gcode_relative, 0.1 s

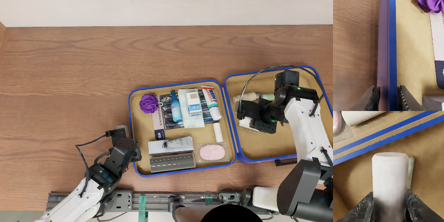R 264 -268 126, 5 17 -98, 97 -24 1, 28. L 206 160 44, 64 -16 -75, 13 -94 31, 15. Camera 18 16 914, 34 2 -94, 1 -100 -2

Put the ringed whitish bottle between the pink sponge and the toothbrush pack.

T1 G91 G1 X-2.0 Y14.7 Z-0.1 A0.0 B0.0 C2.3 S20.4
T2 G91 G1 X0.0 Y0.0 Z0.0 A0.0 B0.0 C0.0 S7.5
